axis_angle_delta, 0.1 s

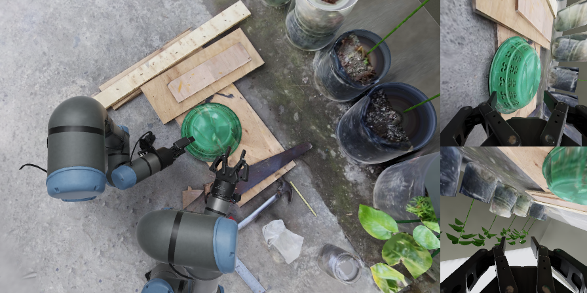R 466 -24 220, 77 64 -5, -61 70 -37, 50. L 338 109 87, 79 9 -60, 60 6 80, 88. Camera 339 -129 1202, 9 15 -99, 86 -52 0

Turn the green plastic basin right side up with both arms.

right rotation: -0.64 0.32 -0.70 0.1; gripper: 5.0
left position: 0.1 0.2 -2.7
